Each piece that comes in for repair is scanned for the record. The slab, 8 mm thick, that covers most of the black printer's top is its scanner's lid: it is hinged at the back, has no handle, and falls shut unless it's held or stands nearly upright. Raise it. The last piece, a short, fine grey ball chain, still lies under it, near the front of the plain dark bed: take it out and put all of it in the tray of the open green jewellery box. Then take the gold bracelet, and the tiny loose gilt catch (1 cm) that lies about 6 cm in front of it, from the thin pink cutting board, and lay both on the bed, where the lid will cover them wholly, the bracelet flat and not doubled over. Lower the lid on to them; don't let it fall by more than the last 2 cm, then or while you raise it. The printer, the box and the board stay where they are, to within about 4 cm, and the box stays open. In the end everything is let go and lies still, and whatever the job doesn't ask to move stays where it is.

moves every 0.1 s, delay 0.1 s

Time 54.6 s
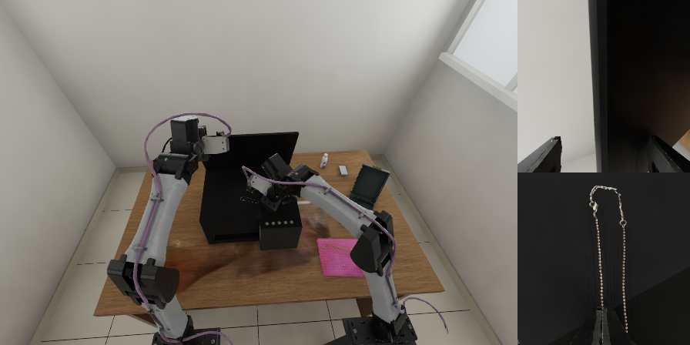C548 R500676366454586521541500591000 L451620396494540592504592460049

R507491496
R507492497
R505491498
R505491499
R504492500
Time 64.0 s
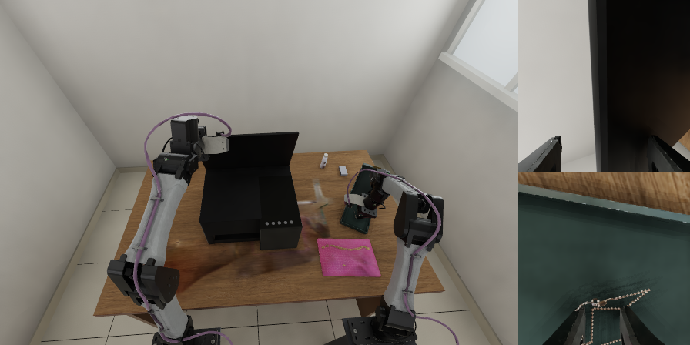C548 R609724380483599503531503595019 L451620396494540592503592461049

R496479501
R498463501
R491461492500497503500
R482464485500493506500
R470481473498488509500
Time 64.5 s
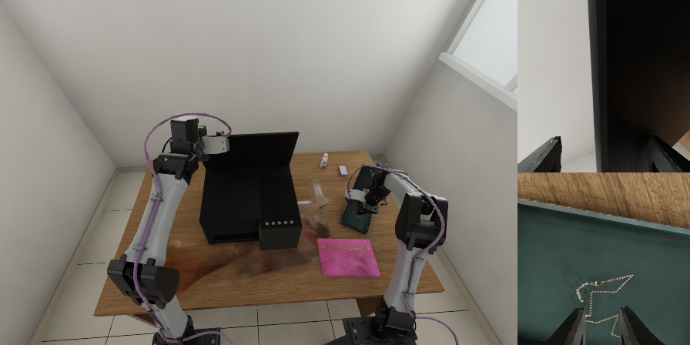C548 R608714380484598507531498595019 L451620396494540592503592461049

R461497466496484512500
R462507466495484512500
R463508468497483513500
R463505471499483513500
R466502475501484513500
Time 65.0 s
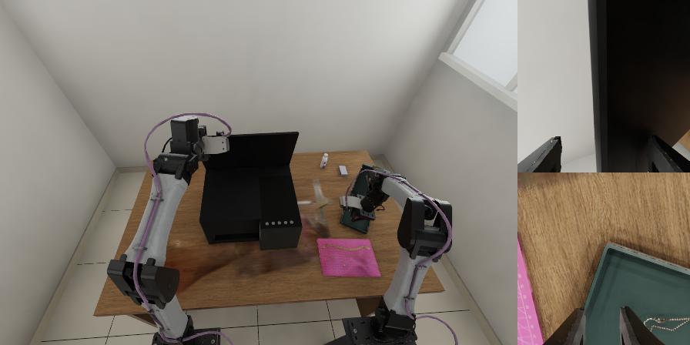C548 R596713368473596499514505599019 L451620396494540592503592461049

R464501477502484513500
R463503476502483514500
R465503477502484513500
R464503476502484514505
R464503477502484514505
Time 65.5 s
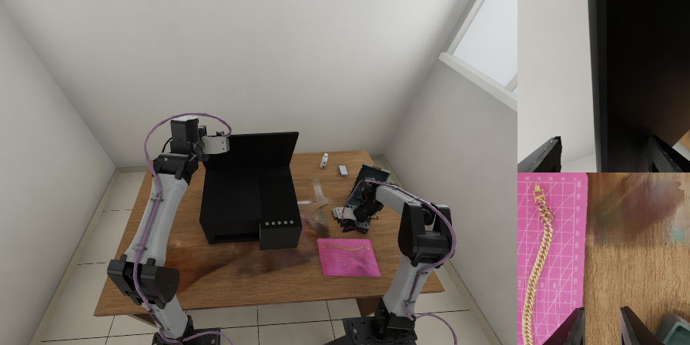C548 R584714357461592492495506600020 L451620396494540592503592461049

R466502477502485513500
R475501485501489510500
R479500487501491509500
R482500489501492509500
R482501486500492508500
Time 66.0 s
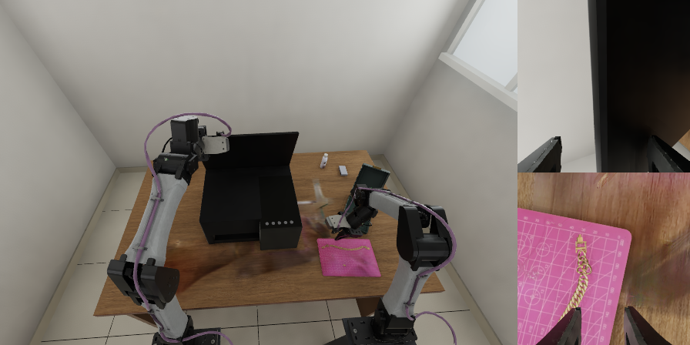C548 R574715351453587487479504598024 L451620396494540592503592461049

R483501487500493508500
R485500489500494507500
R487500490500495506500
R488500491499495506500
R489500491499496506500
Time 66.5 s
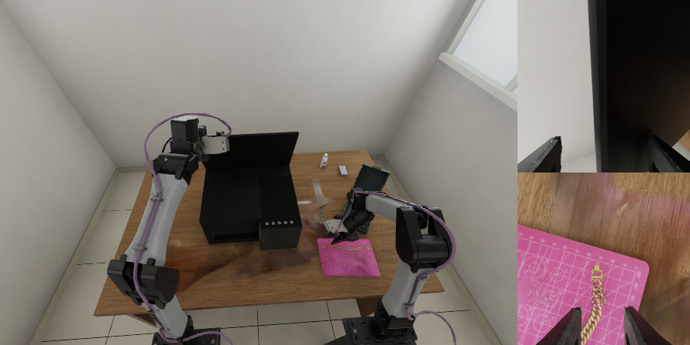C548 R570716347450585484472502596024 L451620396494540592503592461049

R489500491499496506500
R491500491499496505500
R492499493499497504500
R494499495499498504500
R496499496499499504500
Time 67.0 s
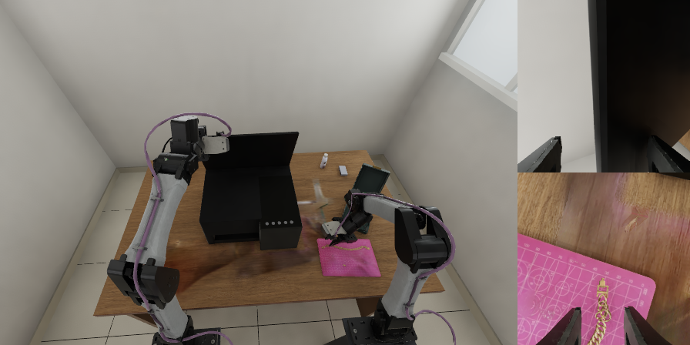C548 R567716345448584482469501595024 L451620396494540592503592461049

R496500495498499503500
R497500495498499503500
R497500496498499503500
R498500496
R499501496
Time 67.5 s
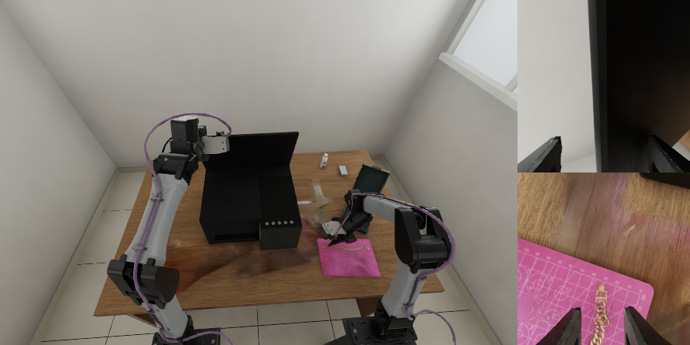C548 R567716345447583482468499595024 L451620396494540592503592461049

R500501496
R501502496
R501502497
R501502498
R500502499
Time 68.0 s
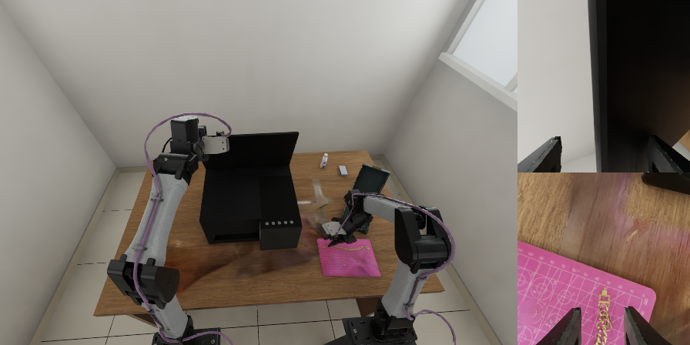C548 R566715344446582481467500594024 L451620396494540592503592461049

R500502499
R500502500
R501502500
hold
hold
hold
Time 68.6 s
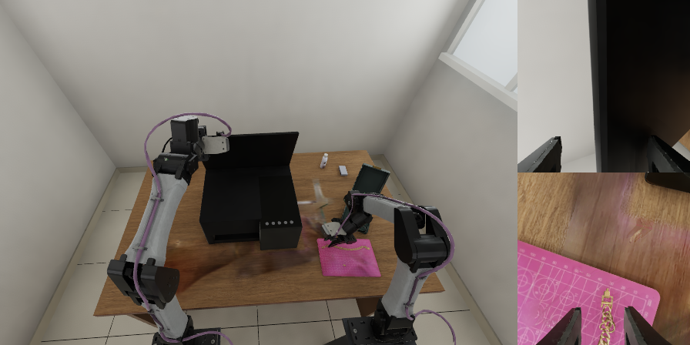C548 R566716344446582480467501594024 L451620396494540592503592461049

hold
R499506501
R499511501
R498516502501499499500
R499517503
R499513505503498500500
R499510506503499500500
R499509506503499500500
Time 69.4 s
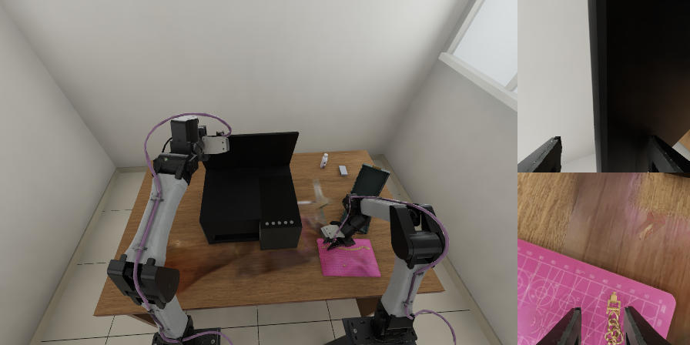C548 R566721343446581478467504594024 L451620396494540592503592461049

R499508505504499499500
R499508505503499499500
R499508504503499499500
R500509505
R500509504503500499500
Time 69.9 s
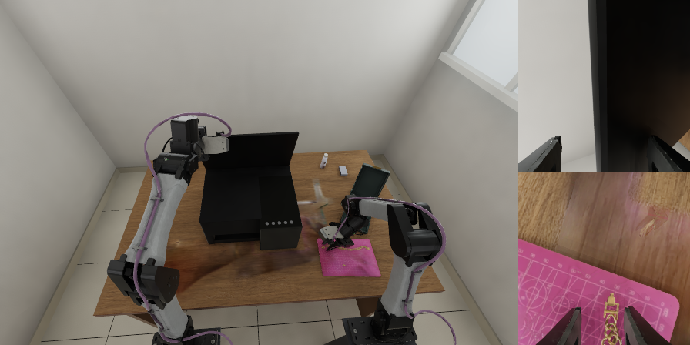C548 R566723343446581478466503594024 L451620396494540592503592461049

R501509504
R501507504
R500505505
R501505505
R501505505
R500505504
R500505505
R501505504
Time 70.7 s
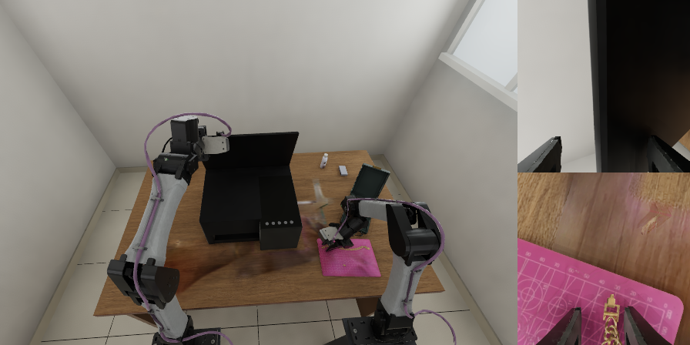C548 R566724343446581479466502594024 L451620396494540592503592461049

R501505504
R502504503
R502504502
R502504502
R502504502
R502504501
R502504501
R502504501
R502504501
R502504501
R502504501
R502504501501499498476
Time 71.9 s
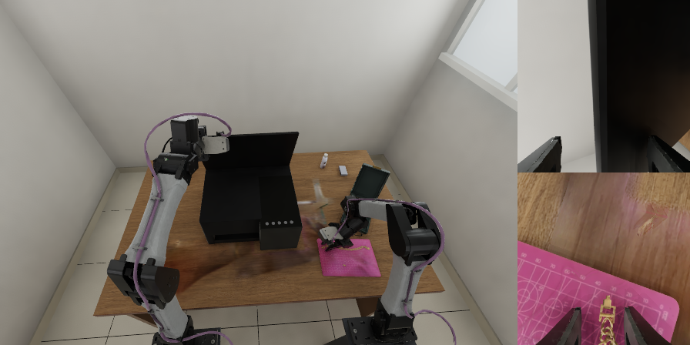C548 R565724344445581479466501594024 L451620396494540592503592461049

R502504501501499499476
R502504501501499498491
R503504501501499498493
R503504501501499498493
R503504501501499498493
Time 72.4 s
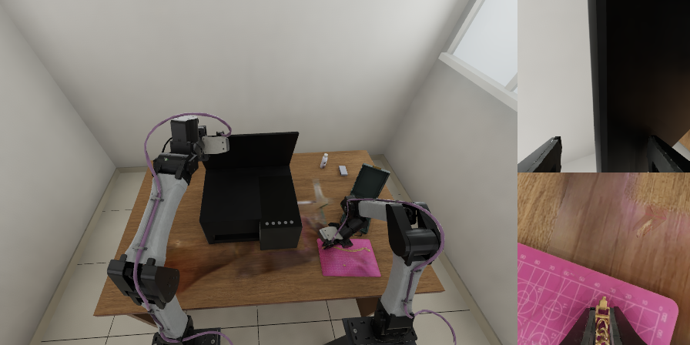C548 R565724344445581479466501594008 L451620396494540592503592461049

R502495501
R501487501
R500471503501501500493
R499455505501503501493
R498434507501508504493
R496417507500512507493
R494409504498514509493
R493430497496511510493
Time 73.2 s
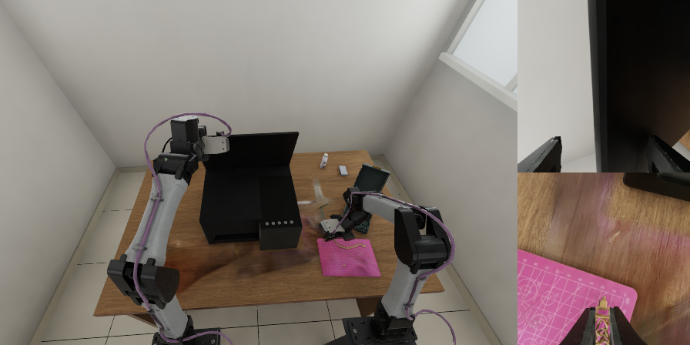C548 R565711348445582486470496595008 L451620396494540592503592461049

R492431494494512511493
R491427493493513512493
R490413499495514513493
R491426498497511512493
R490426496496512513493
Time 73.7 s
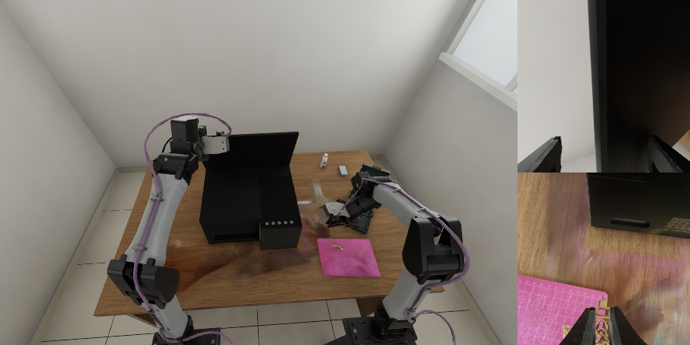C548 R563690352438578494483495598008 L451620396494540592503592461049

R488426495494513513493
R485416503495515514493
R487430500497512513493
R485431499496513514493
R482431500494514515493
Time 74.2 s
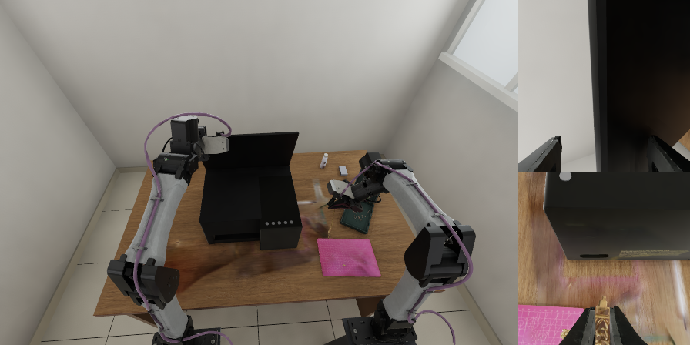C548 R561670358432573503497494600008 L451620396494540592503592461049

R478418510496516516493
R474415515497516517493
R473421515494516517493
R473436511492515516493
R472446508492513515493
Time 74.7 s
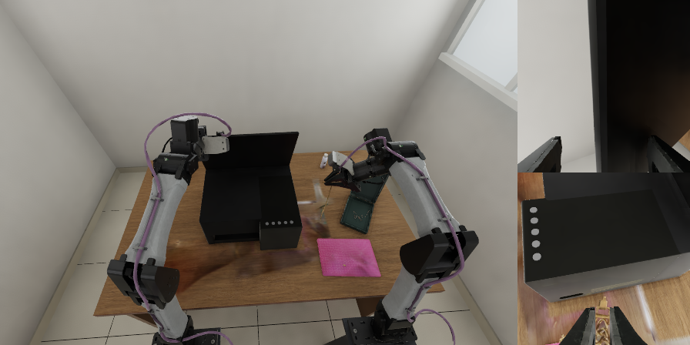C548 R554645367425564518517492598008 L451620396494540592503592461049

R472461502493509512493
R474469501496505509493
R479476500498503507493
R488479498500502506493
R492481498501501504493
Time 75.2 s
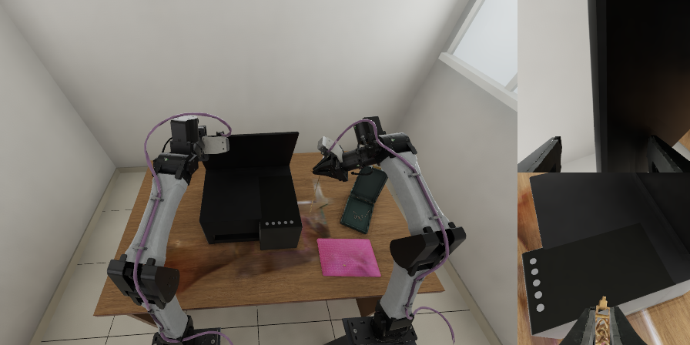C548 R543638371422560519526502597008 L451620396494540592503592461049

R493481497502501504493
R491482497503500503493
R490483496503500503493
R491483497503500503493
R491483498503500503493
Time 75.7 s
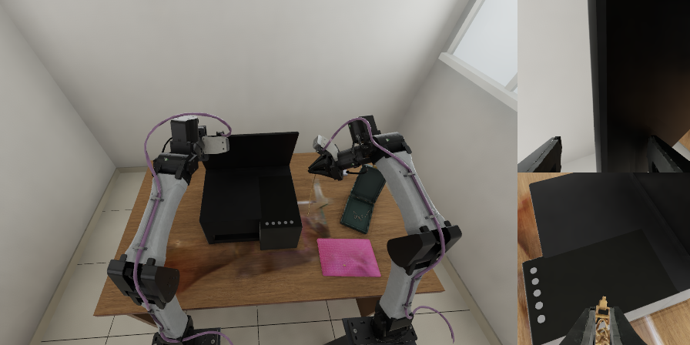C548 R540638371422560519526503596008 L451620396494540592503592461049

R493482498503500503493
R496481497504500503493
R499480495504500503493
R500480495504500504493
R500480494504500504493
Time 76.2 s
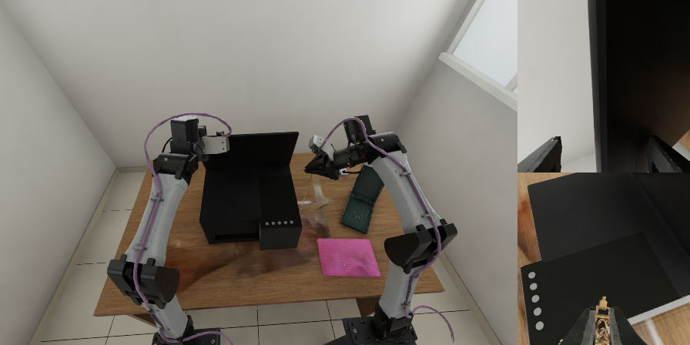C548 R538639372422560519527504596008 L451620396494540592503592461049

R500480494504500504493
R500481493504500503493
R500482493503499503493
R500483493503499503493
R500487493502499502493
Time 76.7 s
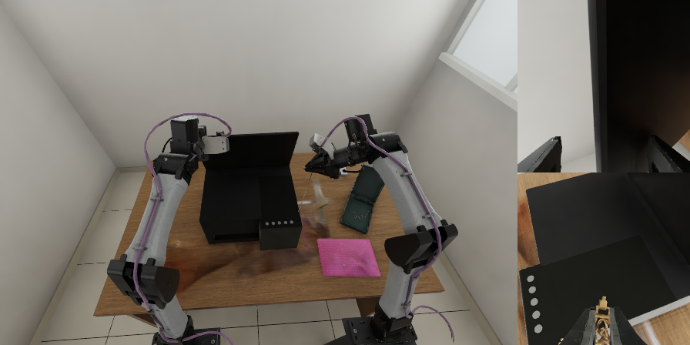C548 R538636373422559521527502596008 L451620396494540592503592461049

R500495493
R500500496
R500504499
R500505500
R500504501
